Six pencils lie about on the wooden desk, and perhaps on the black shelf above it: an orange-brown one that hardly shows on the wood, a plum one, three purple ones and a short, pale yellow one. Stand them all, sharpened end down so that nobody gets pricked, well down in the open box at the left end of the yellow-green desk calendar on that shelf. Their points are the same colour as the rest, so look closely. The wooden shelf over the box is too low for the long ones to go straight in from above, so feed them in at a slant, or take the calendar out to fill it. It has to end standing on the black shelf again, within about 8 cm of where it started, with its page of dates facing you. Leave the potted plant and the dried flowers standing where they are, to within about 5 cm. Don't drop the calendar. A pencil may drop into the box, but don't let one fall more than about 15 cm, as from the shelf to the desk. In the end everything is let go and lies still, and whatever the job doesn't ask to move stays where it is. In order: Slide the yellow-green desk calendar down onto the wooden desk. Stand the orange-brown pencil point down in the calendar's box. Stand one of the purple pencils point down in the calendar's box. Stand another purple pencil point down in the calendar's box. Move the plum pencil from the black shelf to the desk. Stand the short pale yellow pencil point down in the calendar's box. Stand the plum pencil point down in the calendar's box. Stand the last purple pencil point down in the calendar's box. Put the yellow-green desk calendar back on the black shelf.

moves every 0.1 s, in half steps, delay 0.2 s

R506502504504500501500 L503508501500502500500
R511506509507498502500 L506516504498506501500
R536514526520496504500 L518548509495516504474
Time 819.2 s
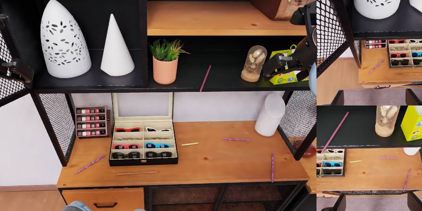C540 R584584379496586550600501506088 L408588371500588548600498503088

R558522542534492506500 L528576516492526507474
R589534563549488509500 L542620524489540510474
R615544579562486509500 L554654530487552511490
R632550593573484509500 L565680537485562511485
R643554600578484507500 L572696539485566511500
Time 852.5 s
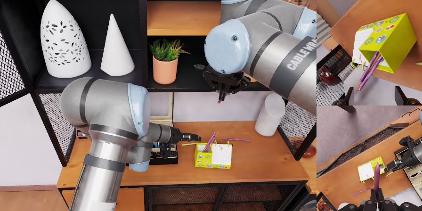C540 R555610383512599512413504549006 L547699425579553530439568540062

R643686524512542479495 L475556544381390498500
R641692537514536478495 L476560548384386499500
R640696546515534480495 L479566551387384498500
R637698551515530480495 L481572555391380501500
R635698556515528482495 L481578557393378502500
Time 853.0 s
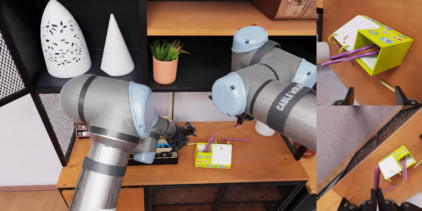C540 R574634386523596513425509566006 L543707431564571530438570464062

R634698559515524482495 L484592558397378507500
R632698559515522482495 L484598560400378510500
R628700560518520484495 L485596556411390513500
R626700561518520484495 L487592551423402515500
R624702562518518485495 L489574537441426513500
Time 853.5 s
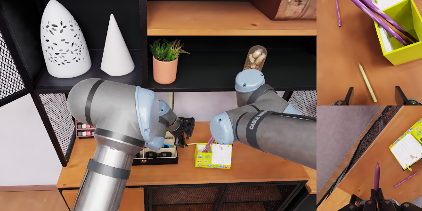C540 R593663395534592517436509576006 L541719440546587520481531407062

R624702562518516485495 L492558528458446512500
R622704560518516485495 L495538516473468507500
R619706559519514487495 L496524508485482505500
R611704555519514487495 L499516503492490503500
R604700554520512489495 L498510501496496501500
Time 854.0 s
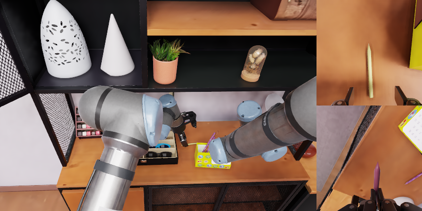C540 R613696407544587523445506583006 L539729446534594508517502401062

R587684540516510492495 L499508498
R572668531515508493495 L499506498
R549638520509504495495 L499506498
R531612511505502496495
R518582504
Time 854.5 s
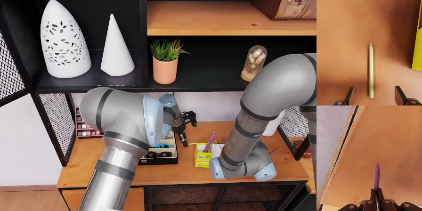C540 R626722414549583527449501586006 L539730446534594507519500402062

R509558501
R504538499
R502524499
R501514497500500500525
R501508497500500500525
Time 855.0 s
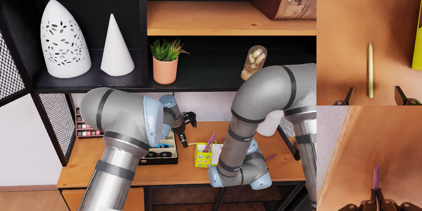C540 R629734415550582529450501586006 L539730446534594506519500402062

R501504497500500500525
R501504497500500500525
R502502499500500500512
hold
hold
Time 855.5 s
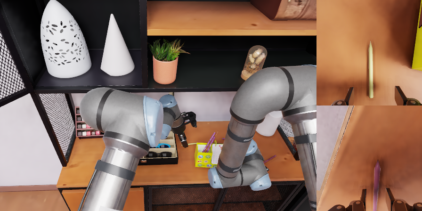C540 R629735415550582529450500586031 L539730446534594507519500402062

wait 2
R497494499 L501504502
R492488496 L504508505
R487466492499502503500 L507520508
R480446490 L510530511
R493424498492502515532 L511534509
R509408508487502525532 L511532507
R553420533477502546532 L508526506
R594434553469502559531 L508520504
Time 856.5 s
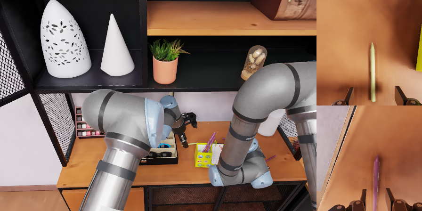C540 R627730414548583527450500587031 L540733447534594507519500402062

R625472572464500569517 L505514503500500500460
R645504580460500575500 L504510501500500500460
R632528572463498567500 L503506501500500500460
R615546559468498557500 L503504501
R580544538477498539500 L503504501500500500460
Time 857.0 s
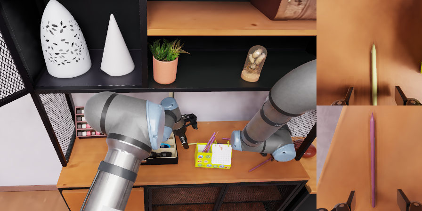C540 R641724422522597512451500587063 L541735448534594507519500402056

R552538523486498526500 L503504501498500501464
R529526511491500516500 L502502499498500501478
R514516504494500508500 L502502499498500501478
R506508500 L502490493500500500485
R502504499 L501478489500500500494
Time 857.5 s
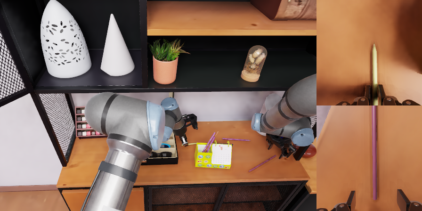C540 R653730429501600501450500587063 L541736448534594506519500402011

L502446470500500500494
L502414451500500500494
L503410446
L501416447
L500440462
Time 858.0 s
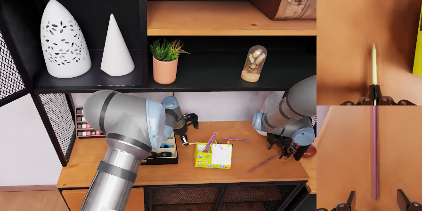C540 R653730429500600500450500587063 L542731445534594506519499402006

L500460475
L500476487
L500486494
L499490498
L500492500
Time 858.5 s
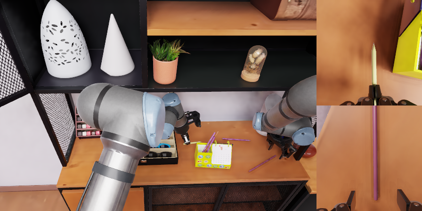C540 R653730429500600500450500587063 L542723439534594505519499402006

L498494501
L499496503
L501498502
hold
hold
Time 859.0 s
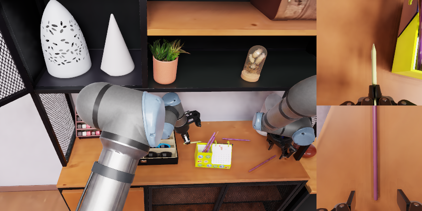C540 R653730429500600500450500587063 L542722439534594506519499402006

hold
R501506502 L498496501504502499494
R501512502 L497492499510504499494
R501524502500498500500 L494474496527514497494
R501534504 L490456491541524497494
R501536504 L487432487563542498494
R501534504 L488412483581556502494
R501526502 L490400478594572511494
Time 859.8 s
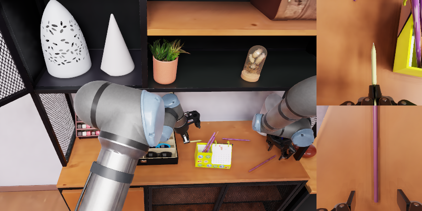C540 R653733429500600500450500586063 L541719439535593513514509401006

R501520502 L493392473605582518494
R501512502500498500460 L498390469609588529494
R501508502500498500460 L504390467612592538494
R500504500500498500460 L513396464612592551494
L523400461613592561494
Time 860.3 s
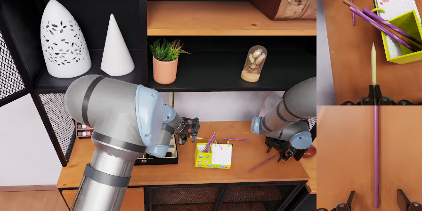C540 R653736429500600500449500586063 L540705436541581542477554419006

R498502501500500500460 L534410457613590572494
R498502501500500500467 L544416454613588580494
R497500499500500500478 L561428450612586589494
R497500499500500500478 L574442444610584596494
R497486499500500500491 L592464440606580602494
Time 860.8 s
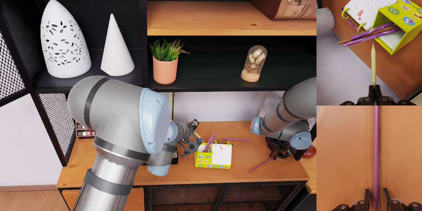C540 R653737429500600500449500586010 L545688430545560566426567490006

R499472498500500500494 L605482435600576604494
R499458498500500500494 L602510440586564593494
R499446498500500500494 L595534445572554583494
R499456498 L568560458550538561494
R499468498 L544580468533526542494
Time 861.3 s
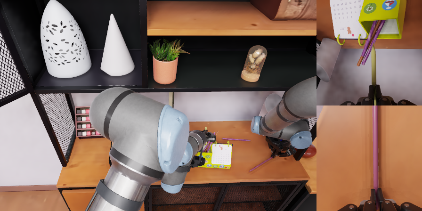C540 R653735429500600500449500586006 L558684423546547576411519543006

R500480500 L521592480519516525494
R500488500 L504600488509508514494
R500492500 L497594492504504507494
L492586494
L492568496
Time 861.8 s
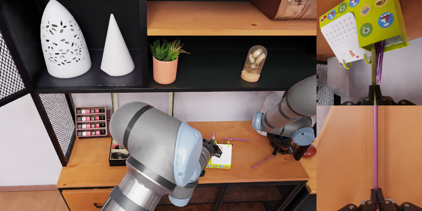C540 R653730429500600500449500586006 L564695418547543577417491555006

L492550496
L495534497500500500520
L497522499500500500520
L497514499500500500520
L498510501500500500520
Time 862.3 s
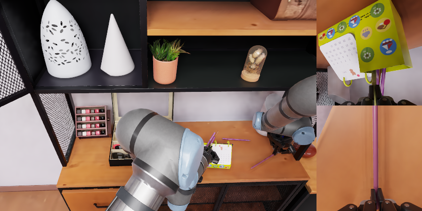C540 R653729429500600500449500586006 L563704418547543577418490556006

L497508499500500500513
L498506501
L499506498
hold
hold
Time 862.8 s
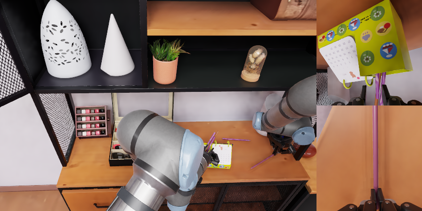C540 R653730429500600500449500586006 L563705418547542577418490556026

hold
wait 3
R494494500504498501494 L497494497
R487488498507496502494 L495492491
R460462494523488505494 L482480477
R434436493536480507494 L468466462
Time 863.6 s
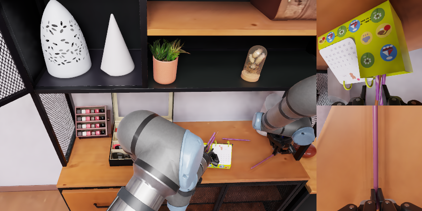C540 R653730429500600500448500586006 L563706417547543577418490556026

R400402491554466509495 L435458452
R370374491568458509494 L404456446
R349352491580450507495 L360462454
R337336491588446504494 L327470463
R329326494594444498494 L301480472
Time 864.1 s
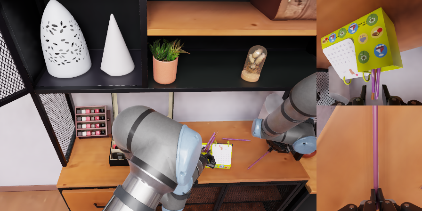C540 R642720428495598520439481577006 L556702412547543577418490556026

R327320495597442493494 L284486478
R324318498599444488494 L275490483
R322318498600446483494 L269492485
R317324500602450476495 L269492485
R313328502605454473495 L271494484
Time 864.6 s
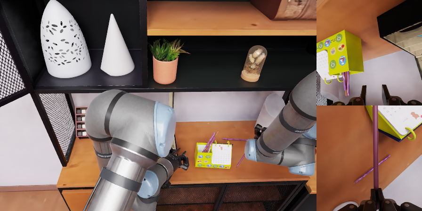C540 R617695429484578561421453539006 L526700408547543577418490556026

R308346499606460469494 L293496485
R306360500605464467494 L312496487
R317398494595472468494 L357498489
R332430491585478471494 L396498491
R367482486564486478494 L435498494
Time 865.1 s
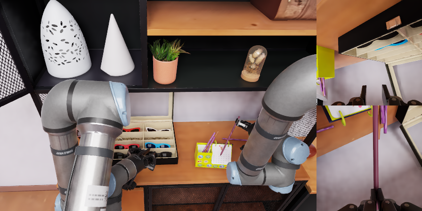C540 R588671430474539589410457493006 L494699406547543577418490556026

R397524482546490485495 L463498496
R428558480528494490494 L480500498
R449580479515498495494 L491500499
R463592479508498497495 L496500499
R470598480
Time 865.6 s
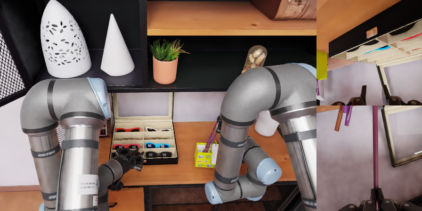C540 R569669429470512595407473474006 L483699406547542577418490556026

R477592482
R480584484
R485564488
R490548491
R494530494500500500521
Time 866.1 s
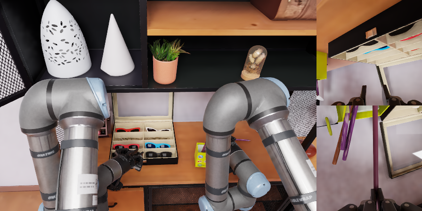C540 R564682426469510595407474473006 L483699405547542577418490556026

R497518497500500500521
R499510498500500500521
R499504498500500500521
R499502498500500500509
hold
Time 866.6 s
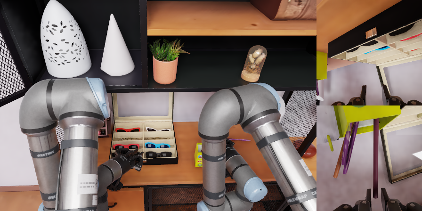C540 R563687425469510595407474473027 L483699405547542577418490556026

hold
hold
R503498495
R505498490
R513492470499502496500
R522488453498502494500
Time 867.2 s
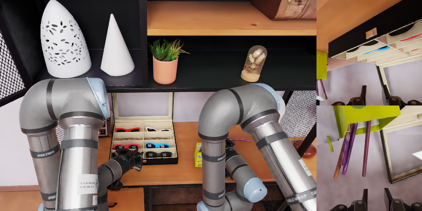C540 R563687425469510595407474472027 L483699405547542577418490556026

R547490440495502479536
R568494431490502463536
R600504445481500437536
R622512461474500416535
R638526490468494397521
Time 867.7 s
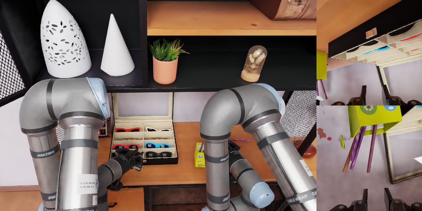C540 R568686418471514595405481474034 L483699405547542577418490556026

R649534511463490384506
R651542536459482379500
R651546553456476375500
R644550570450470377500
R636552585449466378500
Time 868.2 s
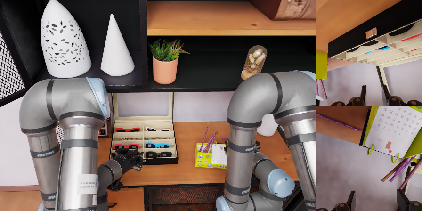C540 R588690417484542589409528470062 L483699405547542577418490556026

R624554598442460384500
R612558608439458388500
R594562616433454394500
R579568621426454398500
R551574620420456407500
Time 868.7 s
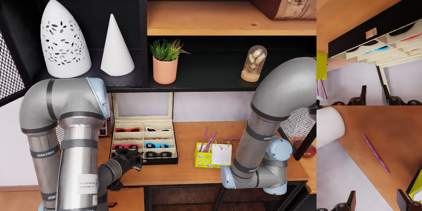C540 R608700431505569572447563444062 L483699405547542577418490556026

R527580618414460415500
R493586606412468426500
R467596591408476434500
R436598568413488447500
R413596548417498454500
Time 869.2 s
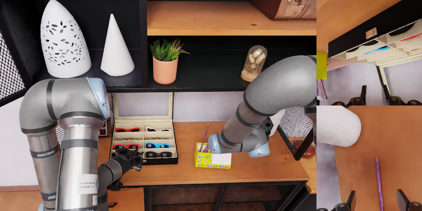C540 R615712449530585543490547412062 L483699405547542577418490556026

R406586527429506465500
R405574511440512474500
R423554503458512480500
R442538496470510487500
R463522496482506491500
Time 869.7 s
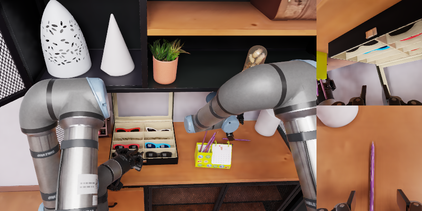C540 R603727456549587507498510401062 L483699405547542577418490556026

R480512496490504495500
R489506497495502497500
R496502499
hold
hold
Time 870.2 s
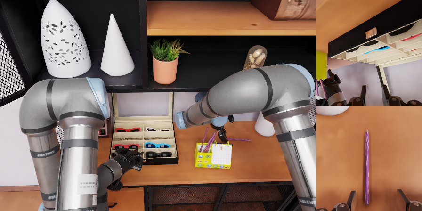C540 R597730456553585497494500400062 L483699405547542577418490556026

hold
hold
hold
hold
R504506501
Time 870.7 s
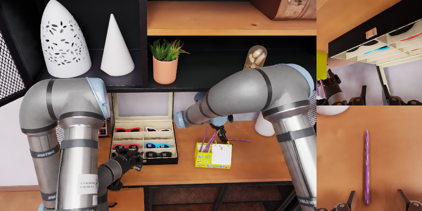C540 R597730456553585497494500400062 L483699405547542577418490556026

R509510501
R515520501
R523528505
R523528505
R522528503
R518520502
R513516502
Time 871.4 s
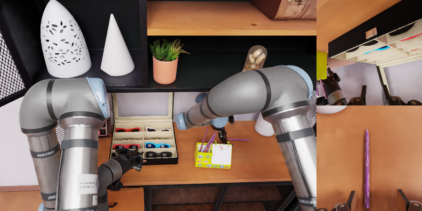C540 R599733456553585496494499400062 L483699405547542577418490556026

R509510501500500500460
R507506502500500500460
R505502503500500500460
R505502503
R504500501501500502460
